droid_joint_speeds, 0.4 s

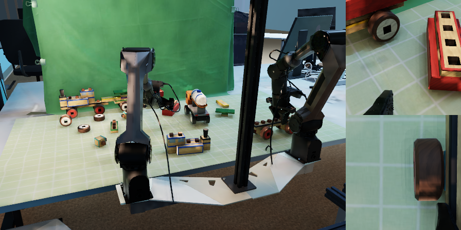R joints 0 71 -32 -15 53 94, 175 -350 63, 3 -24 -97, -100 -7 -1, 31. L joints -21 113 -59 21 -27 -13, 478 78 82, 77 -48 -42, -54 -84 -3, 96. Camera -689 424 499, 88 -31 -36, -33 -94 0

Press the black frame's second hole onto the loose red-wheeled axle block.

[0.01, 0.01, 0.00, 0.00, 0.00, 0.01, 0.81, 0.00, 0.00, 0.00, 0.00, 0.00, 0.00, 0.03]
